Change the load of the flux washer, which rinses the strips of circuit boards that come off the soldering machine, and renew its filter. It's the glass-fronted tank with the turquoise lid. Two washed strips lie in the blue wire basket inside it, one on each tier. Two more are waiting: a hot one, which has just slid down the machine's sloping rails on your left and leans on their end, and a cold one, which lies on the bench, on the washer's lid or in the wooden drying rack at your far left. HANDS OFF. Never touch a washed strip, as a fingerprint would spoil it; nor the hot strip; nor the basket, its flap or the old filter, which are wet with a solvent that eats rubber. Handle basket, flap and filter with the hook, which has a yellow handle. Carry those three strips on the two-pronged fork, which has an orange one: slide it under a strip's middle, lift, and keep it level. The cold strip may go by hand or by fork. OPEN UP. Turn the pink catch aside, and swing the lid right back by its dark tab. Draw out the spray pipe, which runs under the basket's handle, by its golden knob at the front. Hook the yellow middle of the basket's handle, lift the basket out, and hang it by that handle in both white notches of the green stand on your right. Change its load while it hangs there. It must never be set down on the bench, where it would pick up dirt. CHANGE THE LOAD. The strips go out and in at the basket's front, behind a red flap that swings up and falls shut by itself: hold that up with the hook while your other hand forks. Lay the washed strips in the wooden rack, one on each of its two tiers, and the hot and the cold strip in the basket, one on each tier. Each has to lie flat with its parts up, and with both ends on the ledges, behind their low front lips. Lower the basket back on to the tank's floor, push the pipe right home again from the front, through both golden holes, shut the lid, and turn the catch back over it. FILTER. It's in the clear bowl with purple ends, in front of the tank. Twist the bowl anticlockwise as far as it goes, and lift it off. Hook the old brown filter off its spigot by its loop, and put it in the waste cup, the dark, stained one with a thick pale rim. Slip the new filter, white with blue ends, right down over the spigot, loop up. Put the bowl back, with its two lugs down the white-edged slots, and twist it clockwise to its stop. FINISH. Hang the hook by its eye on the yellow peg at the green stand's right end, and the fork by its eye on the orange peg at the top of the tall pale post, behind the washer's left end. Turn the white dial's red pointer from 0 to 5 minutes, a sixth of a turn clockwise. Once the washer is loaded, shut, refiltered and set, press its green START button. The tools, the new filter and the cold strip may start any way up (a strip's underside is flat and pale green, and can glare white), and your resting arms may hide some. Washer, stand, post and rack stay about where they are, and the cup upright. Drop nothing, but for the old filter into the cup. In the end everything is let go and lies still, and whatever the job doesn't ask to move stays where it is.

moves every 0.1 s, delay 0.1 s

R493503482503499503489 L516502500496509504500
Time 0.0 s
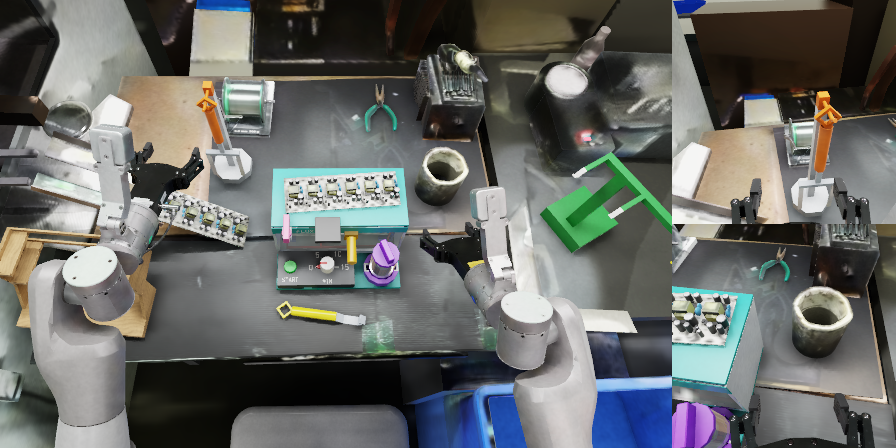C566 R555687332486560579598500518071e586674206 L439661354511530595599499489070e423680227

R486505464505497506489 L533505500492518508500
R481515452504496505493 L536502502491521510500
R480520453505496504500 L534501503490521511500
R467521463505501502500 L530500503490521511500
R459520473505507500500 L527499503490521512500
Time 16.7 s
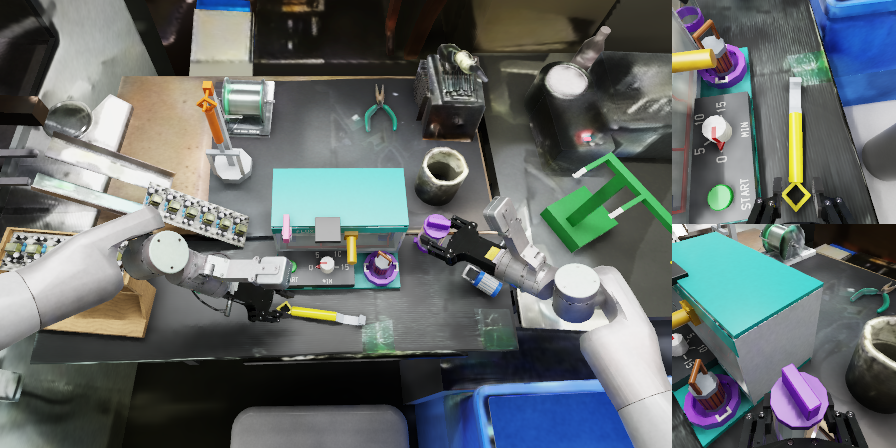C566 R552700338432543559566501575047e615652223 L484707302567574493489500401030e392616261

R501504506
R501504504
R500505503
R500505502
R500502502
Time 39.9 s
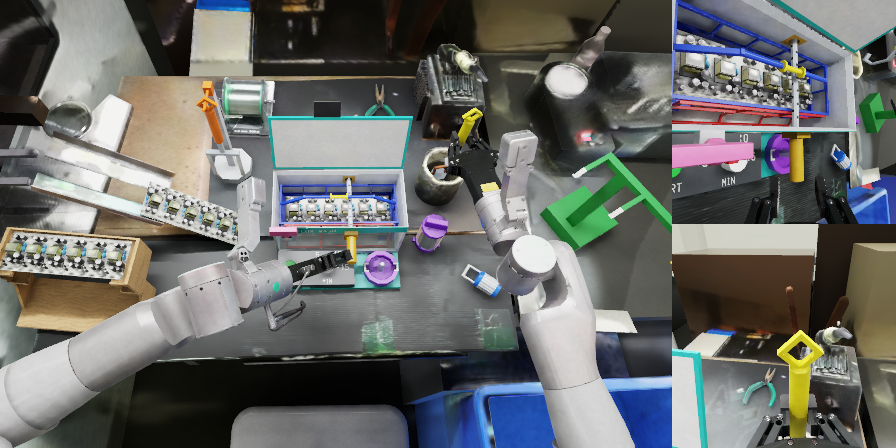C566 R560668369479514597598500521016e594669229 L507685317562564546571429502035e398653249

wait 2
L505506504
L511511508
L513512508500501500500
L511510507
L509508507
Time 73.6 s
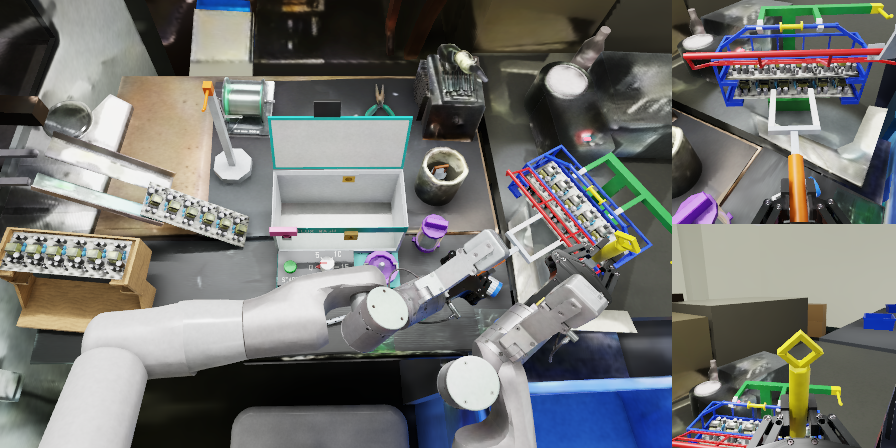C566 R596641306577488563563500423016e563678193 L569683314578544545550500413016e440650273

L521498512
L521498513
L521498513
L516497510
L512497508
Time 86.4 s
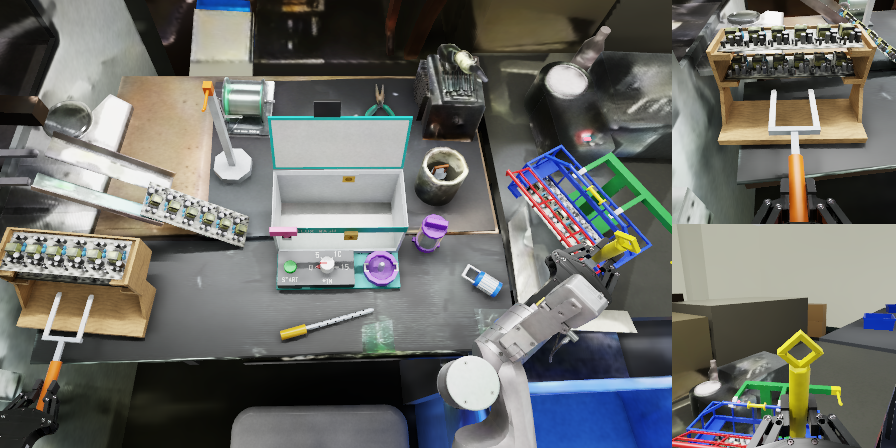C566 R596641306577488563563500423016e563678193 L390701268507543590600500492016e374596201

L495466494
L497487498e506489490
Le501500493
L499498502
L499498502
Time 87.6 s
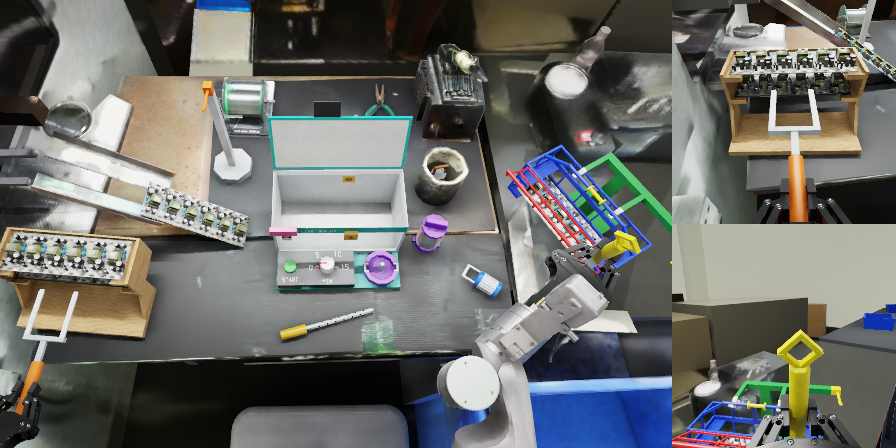C566 R596641306577488563563500423016e563678193 L388692268506543590600501493016e378586196

L505498531
L505498533
L505498533
L504498525
L503497517
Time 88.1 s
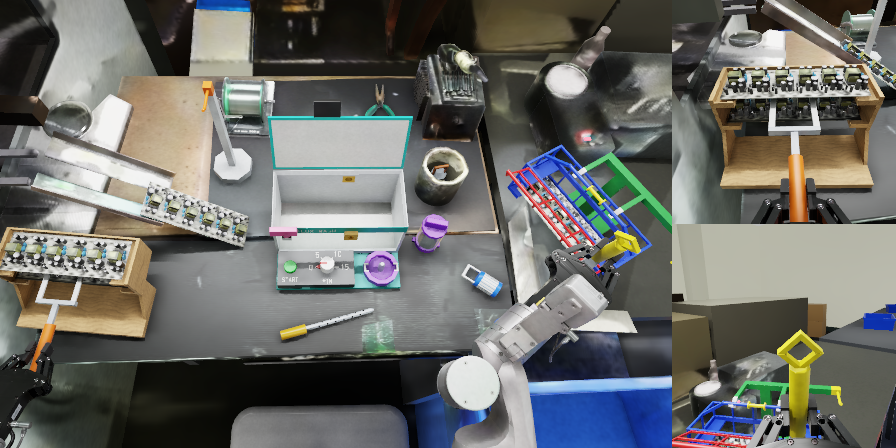C566 R596641306577488563563500423016e563678193 L389691282506543590600500493016e377589197

L501495508
L501492503
L500491501
L500491501
L500487500
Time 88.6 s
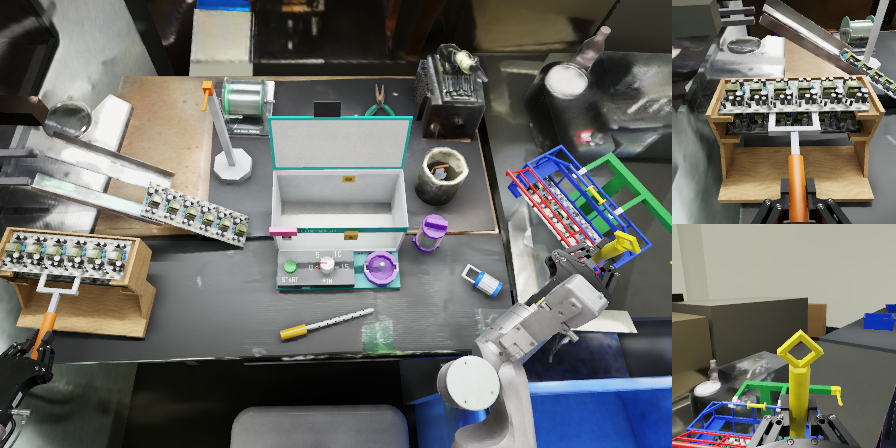C566 R596641306577488563563500423016e563678193 L390689285506542590600500493016e378588196

L500483498
L514486499501506500490
L530491500501511500490
L532494500500511500490
L531495500500510500490e501495506
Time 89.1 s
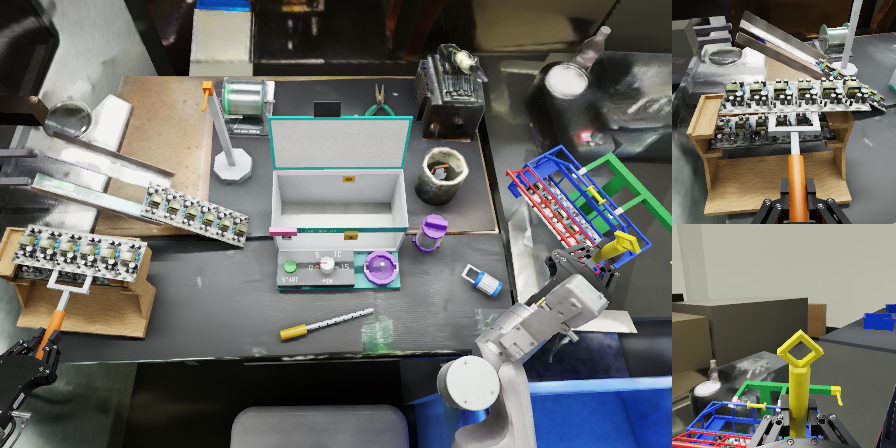C566 R596641306577488563563500423016e563678193 L399683285517542589598500482016e380584194

L534494501500512500490e501496507
L532495501500511500490
L531495503500511500490
L534494505500511500490
L532493505501510500490
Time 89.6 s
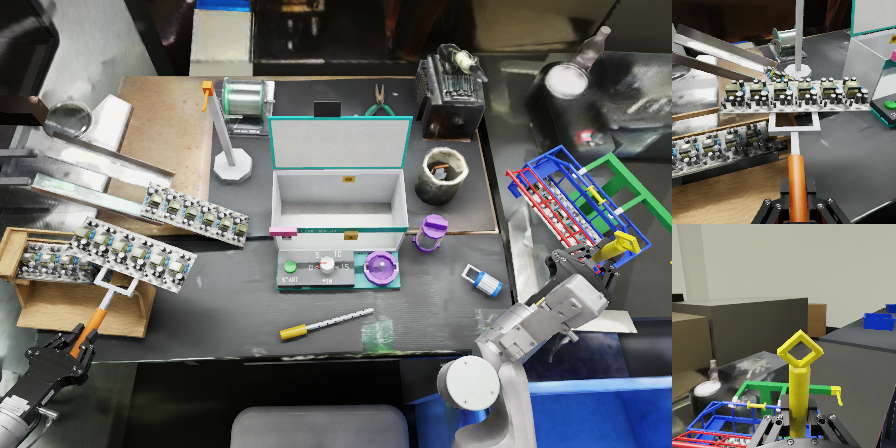C566 R596641306577488563563500423016e563678193 L415681286533543584593500463016e380583196

L533493507501511500490
L535493509500512500490
L532491510501510499490
L531491511502509499490
L534492512501510500490
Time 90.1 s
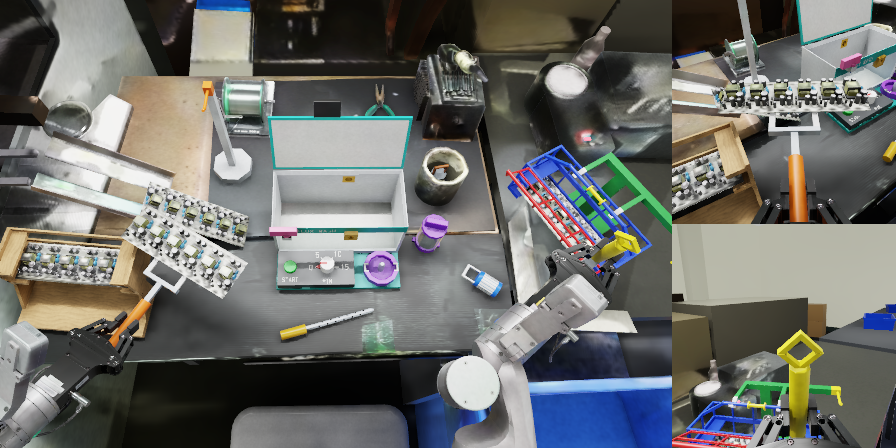C566 R596641306577488563563500423016e563678193 L430678290547543577585500448016e378587197

L532492512501510500490
L532491513502509499490
L534492513501509499490
L531492511501508499490
L532491511502507499490
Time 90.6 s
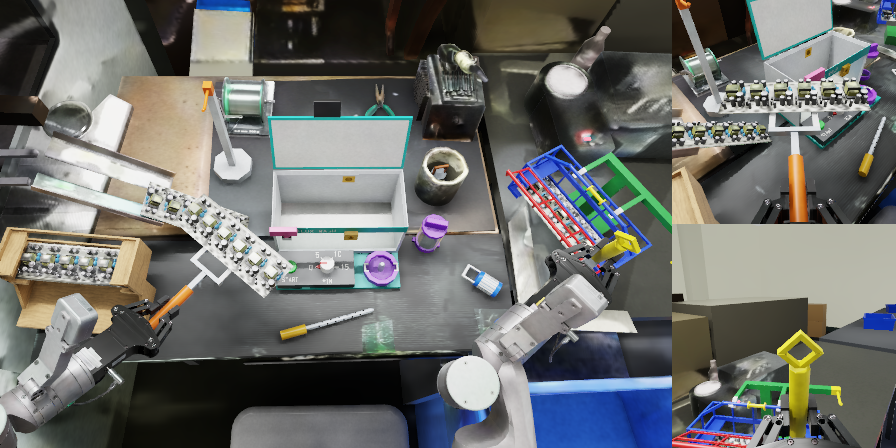C566 R596641306577488563563500423016e563678193 L444676295558544569577500436016e375594200

L535492512501508499490
L533492511501508499490
L532492510502506499490
L535494510501506500490
L533493508501506499490
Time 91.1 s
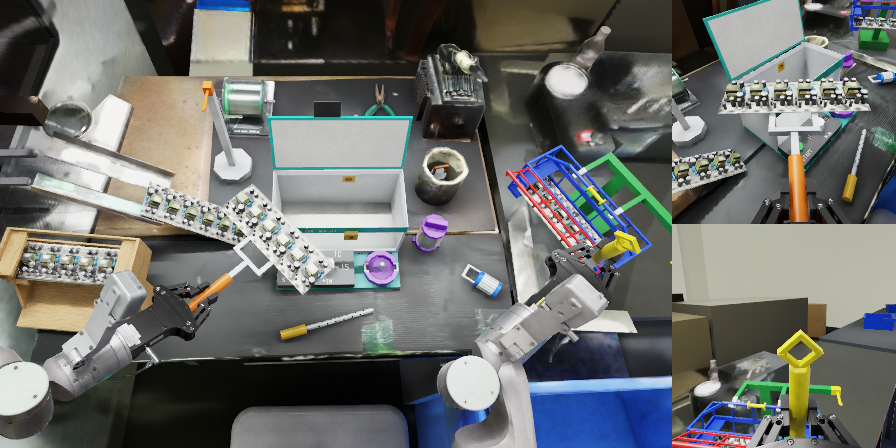C566 R596641306577488563563500423016e563678193 L459675300565544562569500427016e372606206

L534492508502505498490
L535495508501505499490
L533494507501505499490
L533494507502504499490
L536496507502503499490
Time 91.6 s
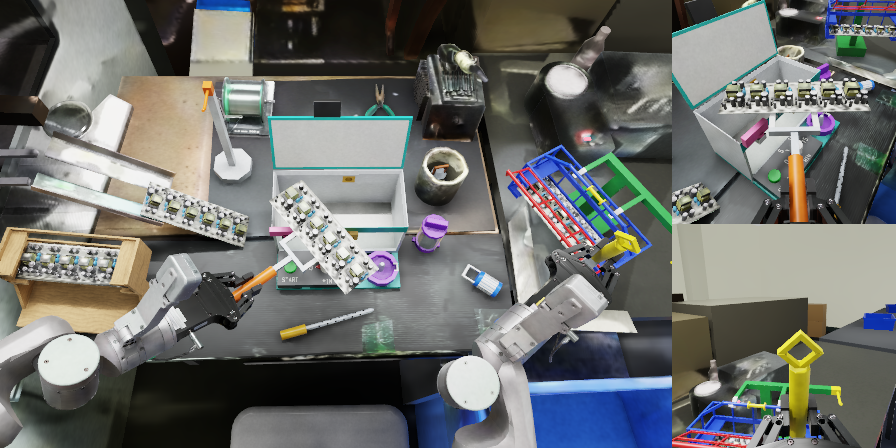C566 R596641306577488563563500423016e563678193 L475674303571544556562500421016e372621216

L534495504501503499490
L534496504
L536497504501502499490
L534497502501503499490
L533498503
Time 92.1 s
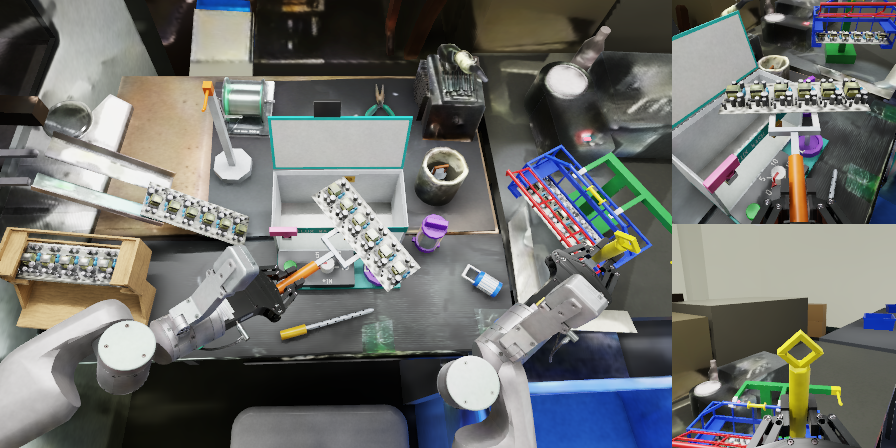C566 R596641306577488563563500423016e563678193 L493673305573544553558500419016e379637229

L536499503501502499490
L534499501e523530520
L534499502e525529519
L536500502
L534500500
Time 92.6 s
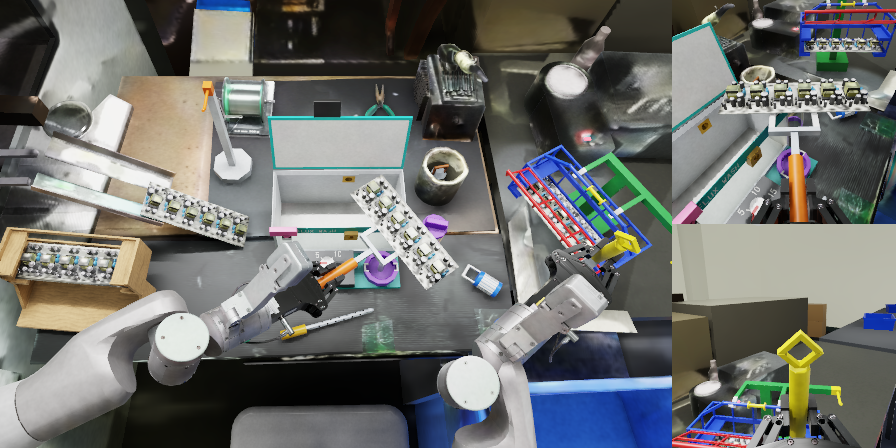C566 R596641306577488563563500423016e563678193 L507674307574543552557501418016e388649238

L534500501
L536501502500501500490
L534500500
L534499501
L536500502501501499490
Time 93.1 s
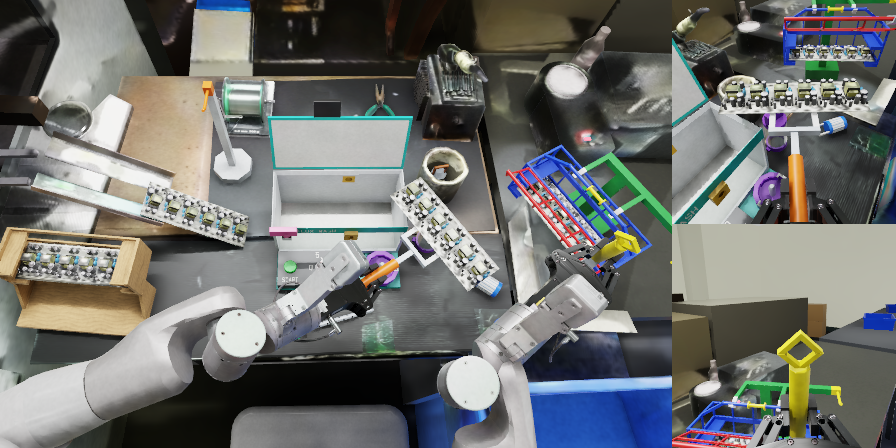C566 R596641306577488563563500423016e563678193 L523676308574544551557500418016e401658248

L533500501
L533500501501502500490e531513510
L536501502e535513510
L534499500500502499490
L533501500
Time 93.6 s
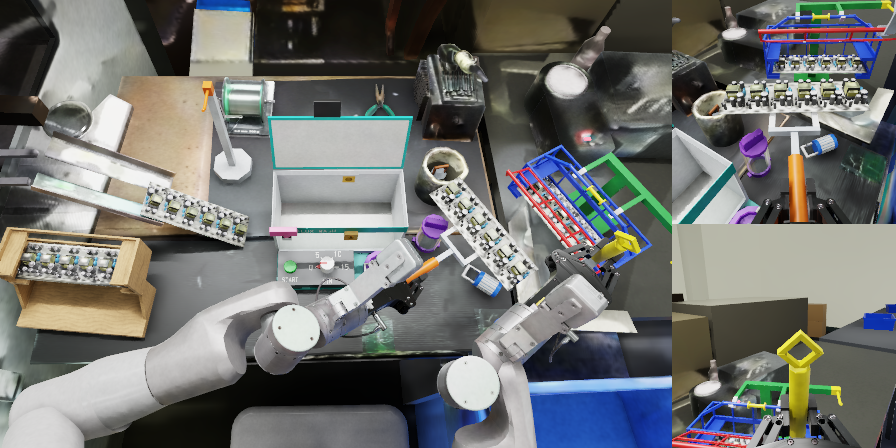C566 R596641306577488563563500423016e563678193 L540677309575543549554501416016e416664254

L533500502500502499490
L532500501
L519498502
L516498501501501500490
L516498501
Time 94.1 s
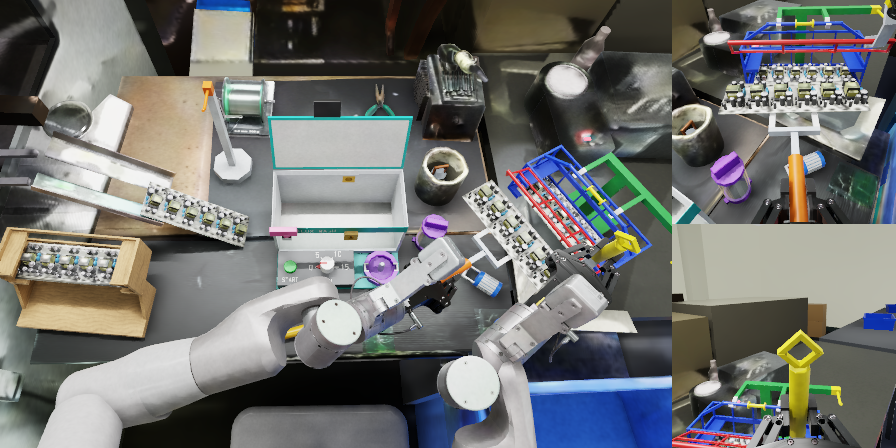C566 R596641306577488563563500423016e563678193 L553678309577544547552500415016e428665258

L517498500501502500490
L513499501
L510498502
L510498501
L510498500
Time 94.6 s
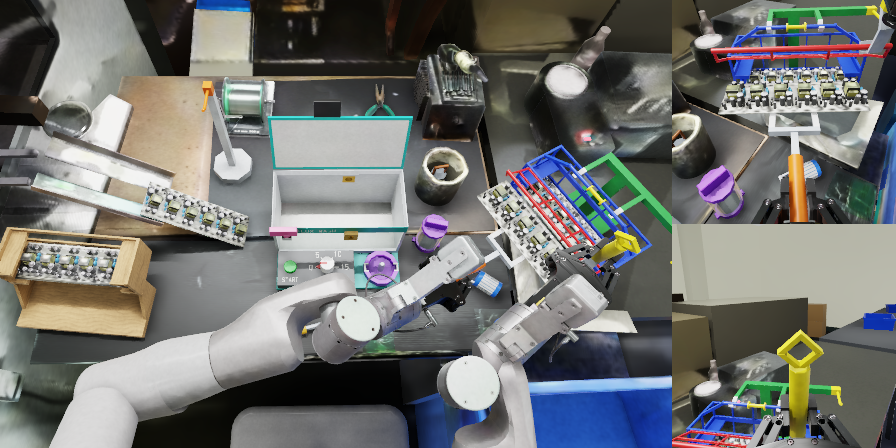C566 R596641306577488563563500423016e563678193 L559678310577544546551501414016e433665260

L509498501
L509497501500501499490
L506497501
L504497501
L502498500
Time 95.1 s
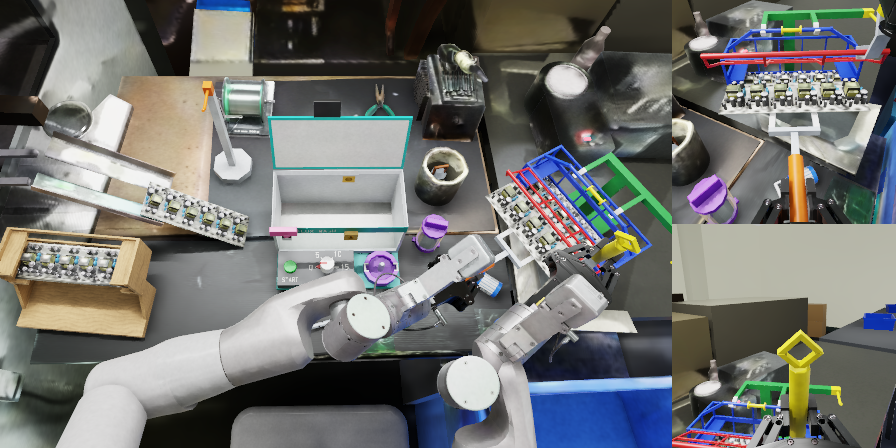C566 R596641306577488563563500423016e563678193 L562679310578544545550500413016e436664261

L502497500
L502497500
L502497500
L501498500
hold
hold
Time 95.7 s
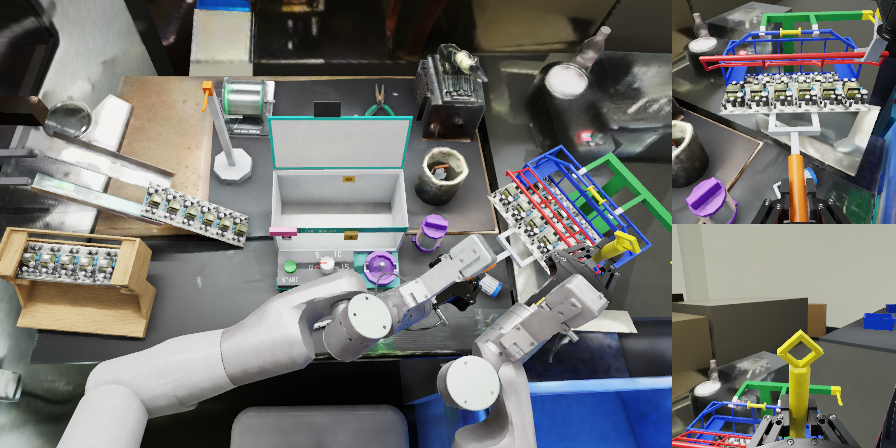C566 R596641306577488563563500423016e563678193 L562678310578543545550500413016e436664262

hold
L503498502501500499490
L506497504502500498490
L515499508
L522502511
L526501513
L526501514
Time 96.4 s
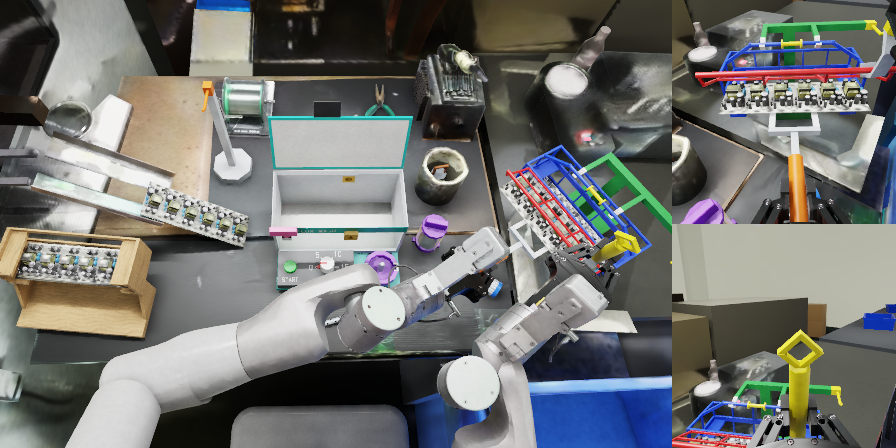C566 R596641306577488563563500423016e563678193 L569677314579541546550501413016e442663263

L515500508
L513501507
L515502508
L516501508e515488508
L509500504e508489508
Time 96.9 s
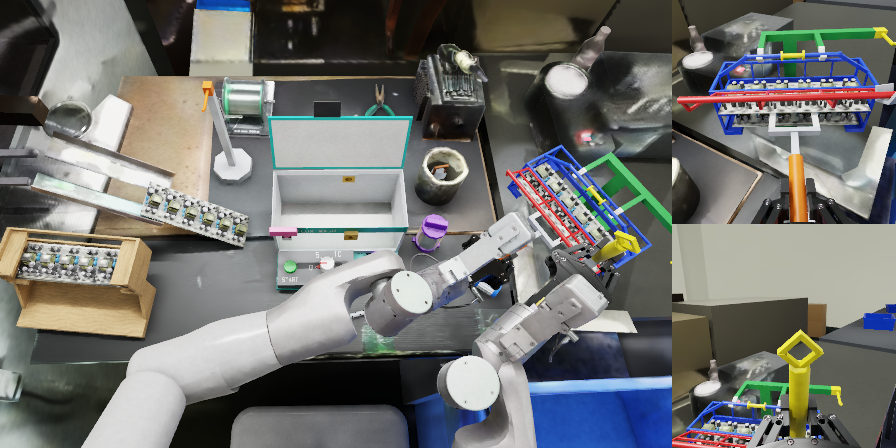C566 R596641306577488563563500423016e563678193 L577678319579541546550500413016e450660266

L507501505
L508502505
L507502503
L503504501
L500507500
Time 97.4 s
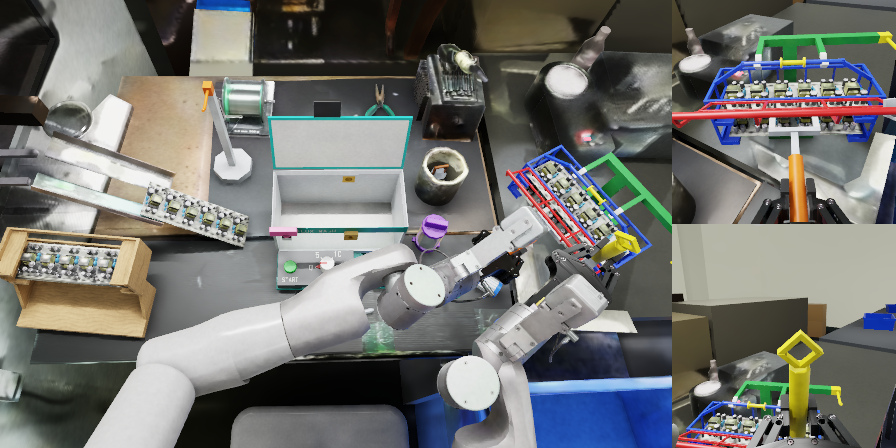C566 R596641306577488563563500423016e563678193 L581678321579541546550501413016e454657268

L500507499e498496503
L499508499e498495504
L498508502
L498508502
L498505501
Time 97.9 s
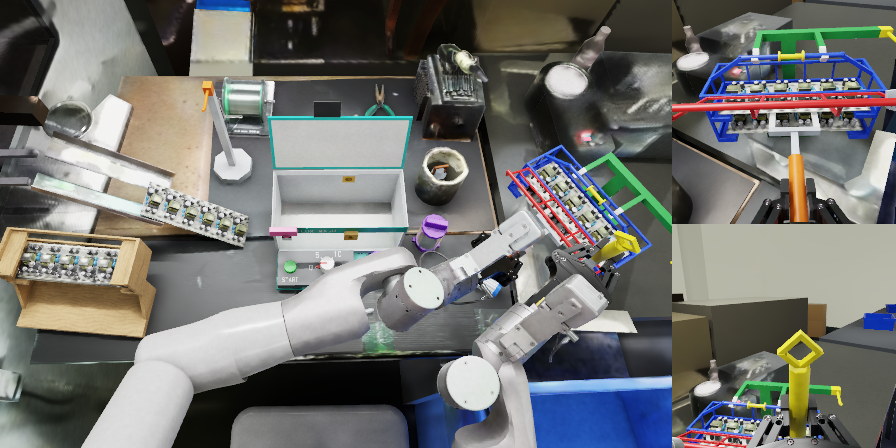C566 R596641306577488563563500423016e563678193 L581680321579540546550501413016e453656269

L498504500
L499504500
L499504500
L499504499
L499503499
L499502499
hold
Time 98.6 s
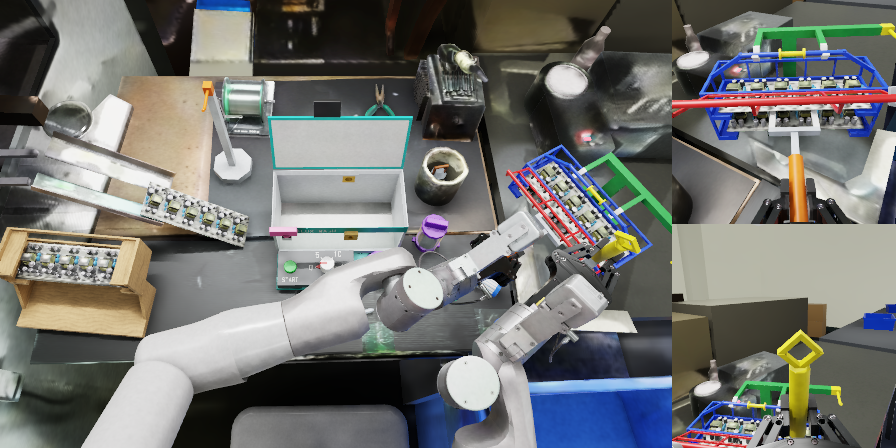C566 R596641306577488563563500423016e563678193 L581681321579541546550501413016e453656268

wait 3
L493500497
L486500493
L478500488
L474500485
L471500484
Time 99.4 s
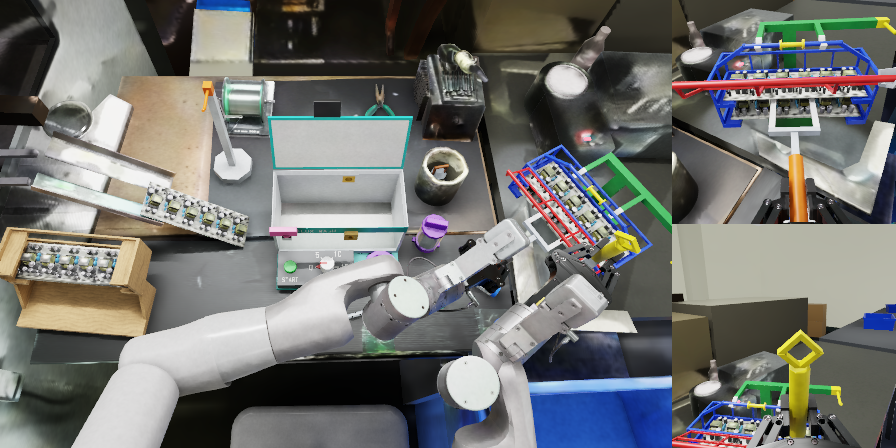C566 R596641306577488563563500423016e563678193 L573681317579541546550501413016e446658267

L472499484
L481499490
L491508495
L496515498
L498519498
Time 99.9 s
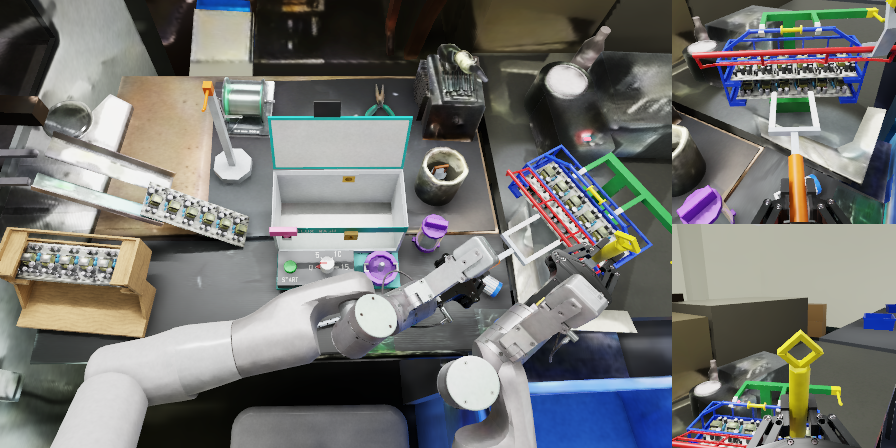C566 R596641306577488563563500423016e563678193 L565683312579541546550501413016e437661265

L498515499
L498511499
L499509499500500499490
L499508499
L499509499
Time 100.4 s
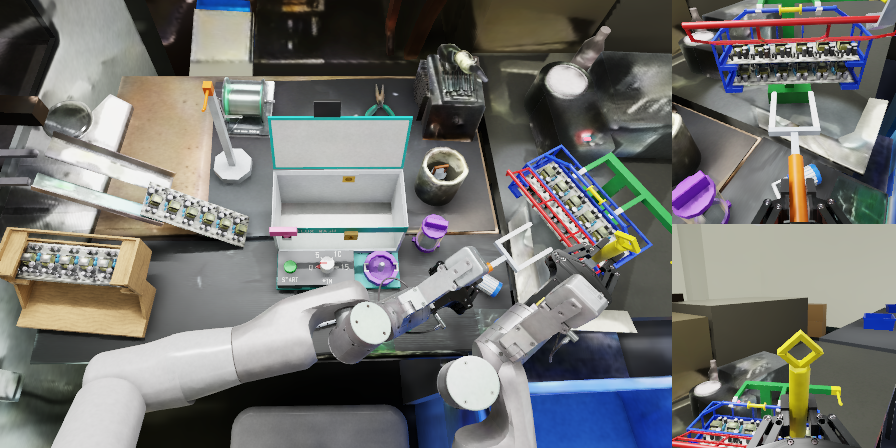C566 R596641306577488563563500423016e563678193 L565689311579540546550501413016e436662263

L499508500
L499508500
L499505500
L500502500
hold
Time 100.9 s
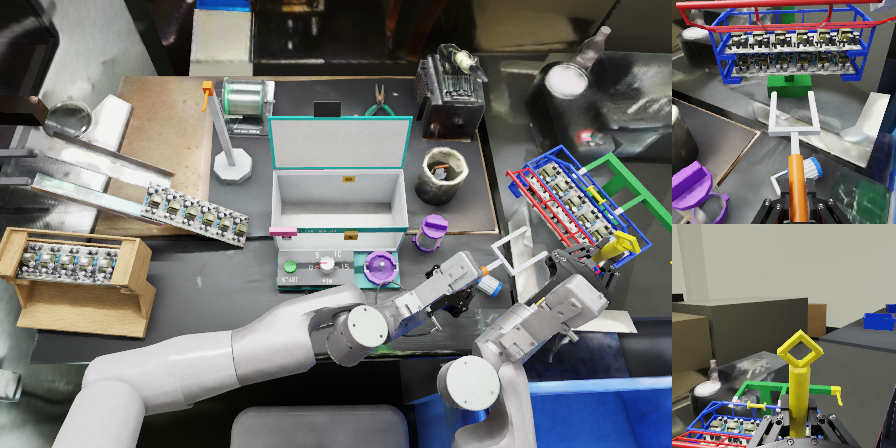C566 R596641306577488563563500423016e563678193 L564692311579540546550500413016e436663263

hold
L510499504
L520498508
L527496512
L529496515
L529497517
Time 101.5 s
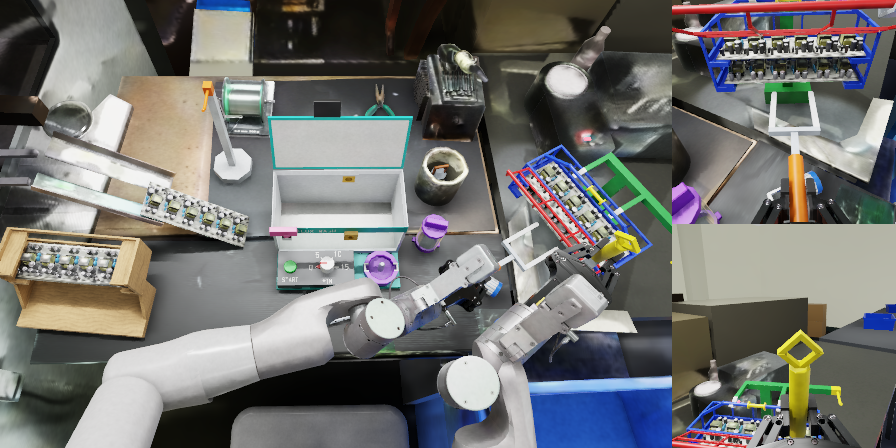C566 R596641306577488563563500423016e563678193 L572693314579541546550500413016e443662264

L529496517
L521496513
L514496509
L507493505
L503489503
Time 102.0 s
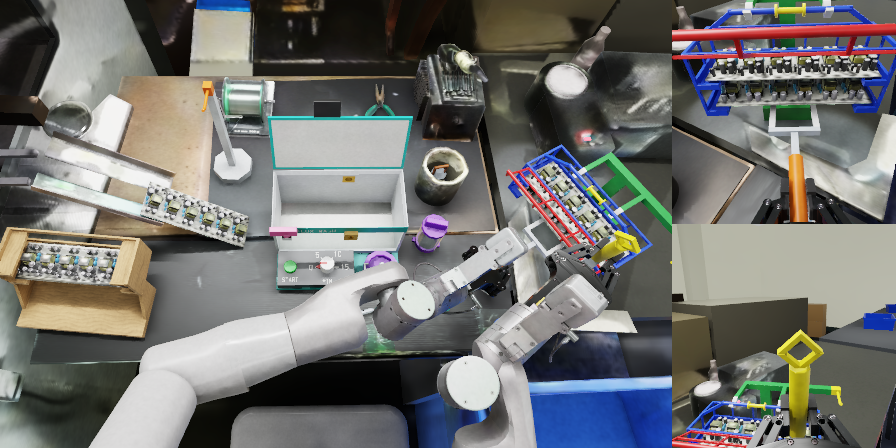C566 R596641306577488563563500423016e563678193 L582692320579541546550500413016e454659266

L501487501
L501487501
L493491499
L486493497
L480497493
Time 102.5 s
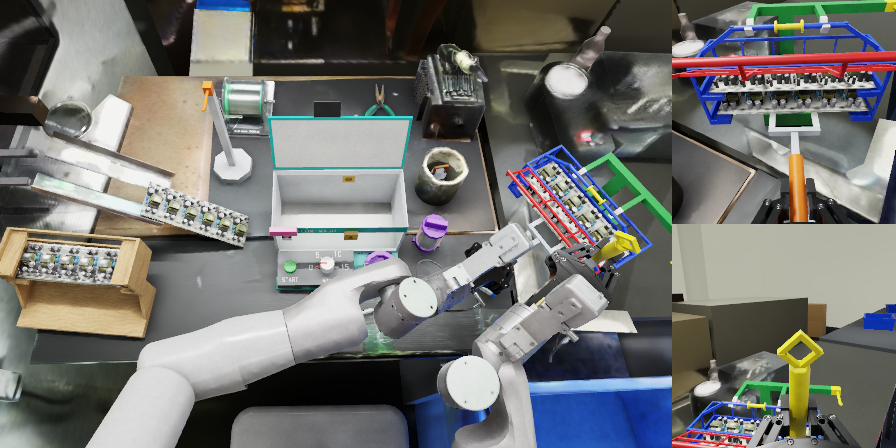C566 R596641306577488563563500423016e563678193 L579688320579541546550501413016e451659266

L477498489
L475498486e471503499
L473498485e470502498
L473497484
L473497484
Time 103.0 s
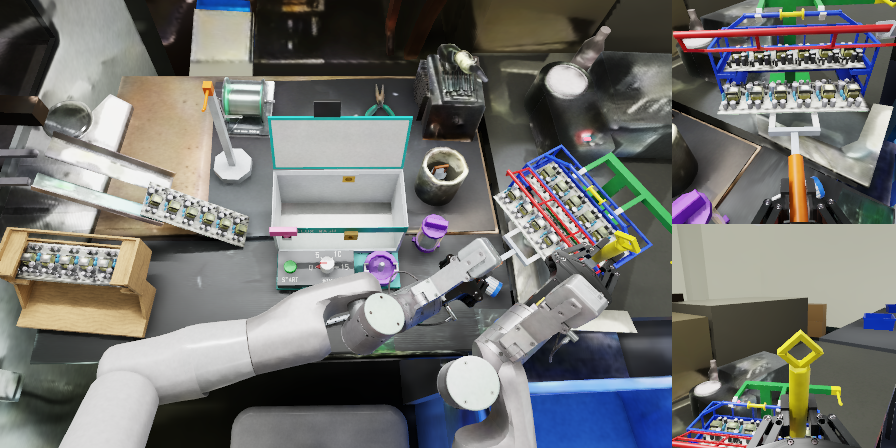C566 R596641306577488563563500423016e563678193 L568688314579541546550501414016e439660265

L470495490500499500490
L466492496
L469490501500498499490
L469489501
L467490500500498499490
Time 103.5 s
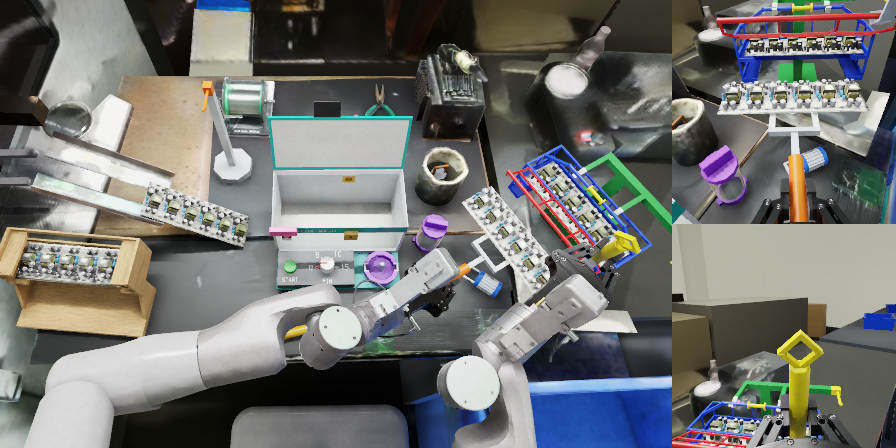C566 R596641306577488563563500423016e563678193 L553686310578541547552501414016e424660262

L469491501e473499488
L469491500500498500490e473499486
L466490498
L469491499501498499490
L468493499
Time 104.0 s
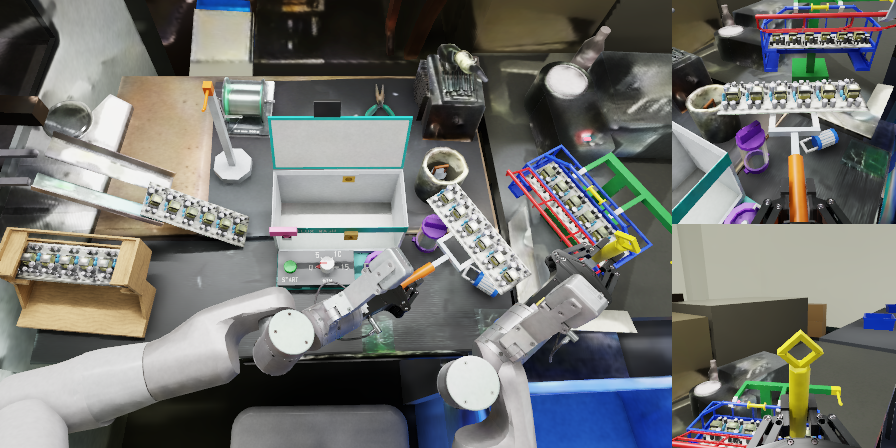C566 R596641306577488563563500423016e563678193 L536682309577541549554501416016e410658255

L466493497
L468493499500498500490
L469493498
L467492497
L468494498501498499490
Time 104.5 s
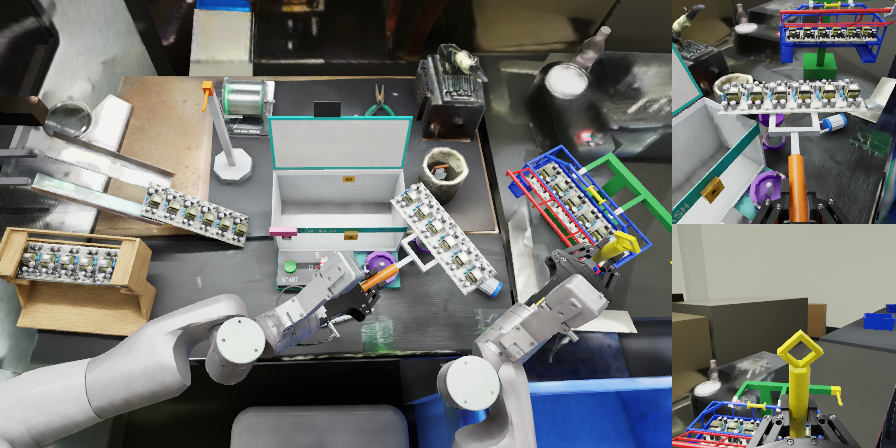C566 R596641306577488563563500423016e563678193 L519680306576541551555500417016e395652246

L468494498e476488476
L466494495
L468494497500498500490
L468495497
L466494496
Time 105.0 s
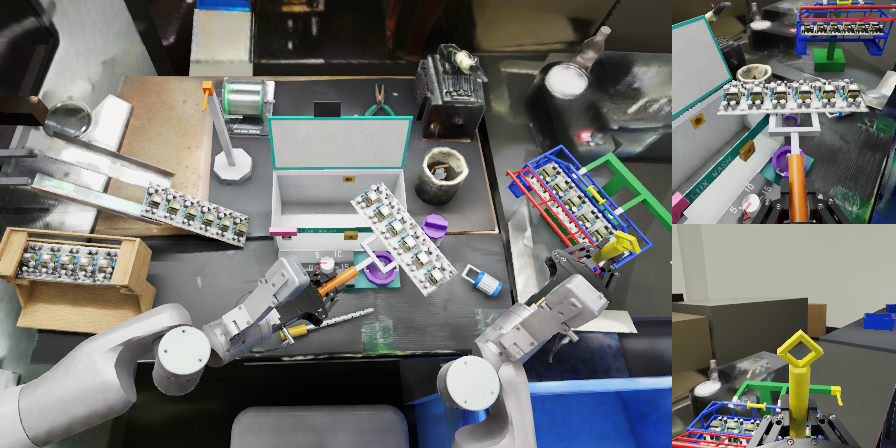C566 R596641306577488563563500423016e563678193 L505678304575540553557501418016e384644236

L468495497
L467495497501498500490
L466494495500498500490
L468496497500498500490
L468496497501498500490
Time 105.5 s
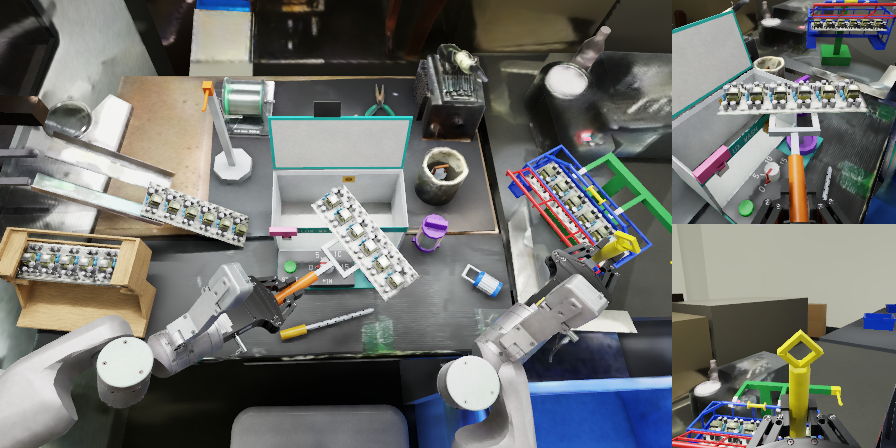C566 R596641306577488563563500423016e563678193 L488676302574540554559500419016e375631224

L466496495500497500490
L468497496
L468497496500497500490
L465497495500496500490
L468499495500497501490
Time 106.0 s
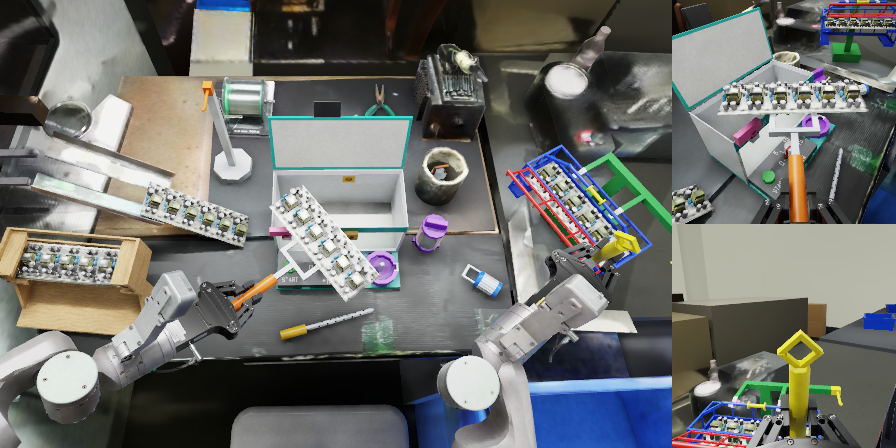C566 R596641306577488563563500423016e563678193 L472674299572539557562500422016e372616212

L468500494500496501490
L465500494500495500490
L468501494500495500490
L468503494500494500490
L465504493500493500490
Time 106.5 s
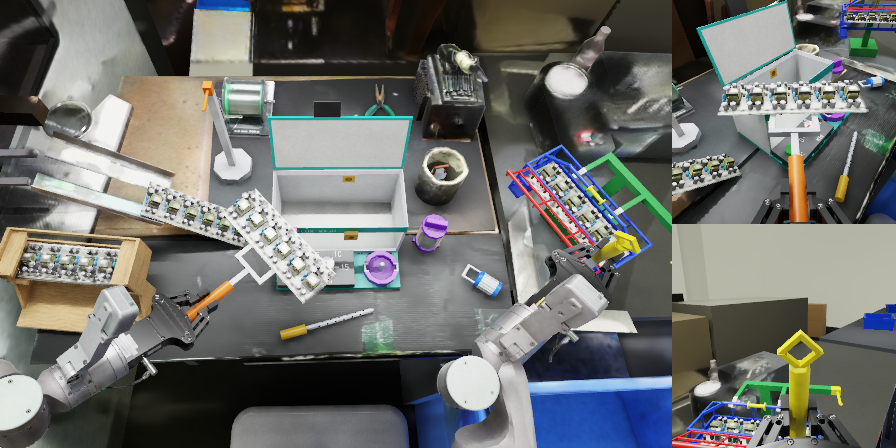C566 R596641306577488563563500423016e563678193 L456674296567539563568501427016e373602203

L467504494499493501490e506474493
L468505493499492500490e507476495
L466506492500491500490
L468508492499492500490
L468507493499491501490
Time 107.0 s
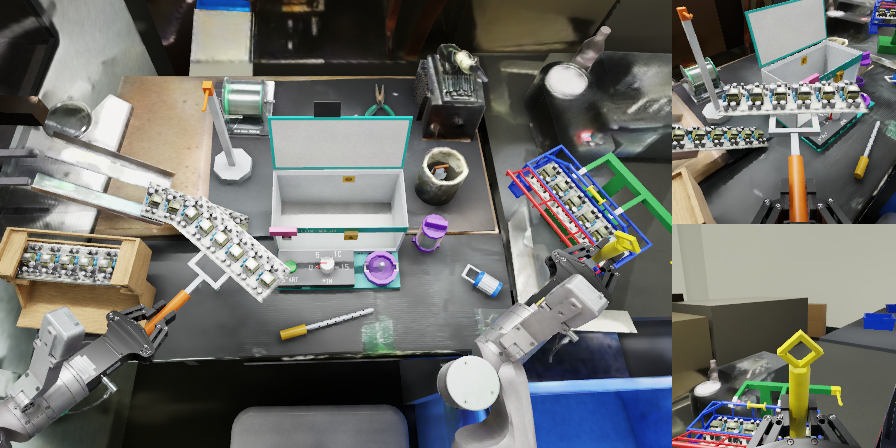C566 R596641306577488563563500423016e563678193 L439676291557539572578500438016e376590199

L466507492500489500490
L468507493500490500490
L469507492499490500490
L466506492500488500490
L468507493500489500490
